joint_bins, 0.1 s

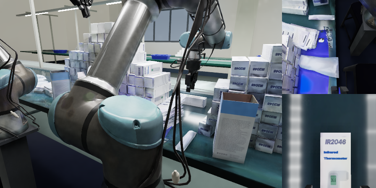R joints 89 -50 72 -112 -88 90, 740 -174 78, 0 4 -100, 100 -1 0, 63. L joints 37 -120 101 -87 -102 -144, 260 94 443, 0 -34 -94, -100 0 0, 6. Camera -245 -486 347, 80 53 -29, 55 -84 0

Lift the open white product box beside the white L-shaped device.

127 127 127 130 130 128 182 128 128 128 128 128 128 18
